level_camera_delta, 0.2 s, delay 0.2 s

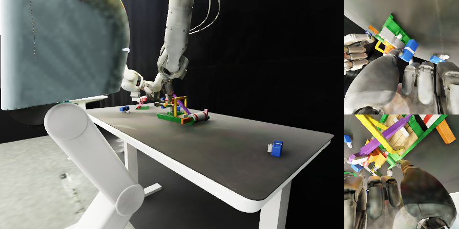R -28 108 871, 31 87 39, 73 5 -68, 22, tips -36 -80 201, -32 -106 199, -18 -75 101, 2 -78 93, 20 -85 82. L -50 116 1015, 52 75 -40, 62 -1 78, 26, tips -46 83 195, -45 118 196, -21 77 100, 0 79 94, 18 86 83. Camera 200, 0 19 98, 100 0 0

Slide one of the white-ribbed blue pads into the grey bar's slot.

R500500500500500500502t500499500r500500500 L500500500500500500513t497495502i498505501
